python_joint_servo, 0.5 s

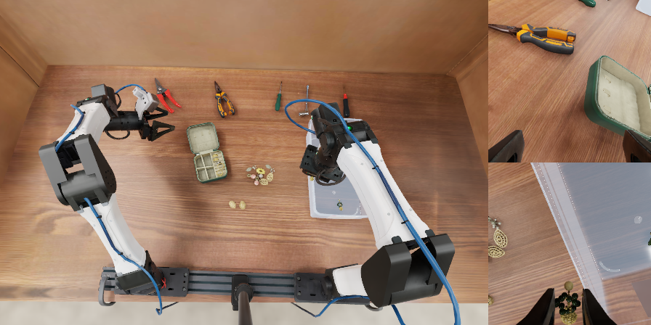R joints 12 91 77 -71 0 32, 290 -188 149, 6 1 -100, -35 -93 -3, 19. L joints 18 131 99 -52 60 71, 471 255 95, 33 -81 -48, -86 -47 19, 68. Camera 31 -4 857, 37 1 -93, 3 -100 0
right.servo_j([0.214, 1.591, 1.347, -1.247, 0.009, 0.564])
right.gripper.move(0.019)
left.servo_j([0.320, 2.288, 1.729, -0.916, 1.049, 1.232])
left.gripper.move(0.068)

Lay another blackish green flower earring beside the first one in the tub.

right.servo_j([-0.077, 1.454, 0.844, -0.893, 0.020, -0.158])
right.gripper.move(0.016)
left.gripper.move(0.069)
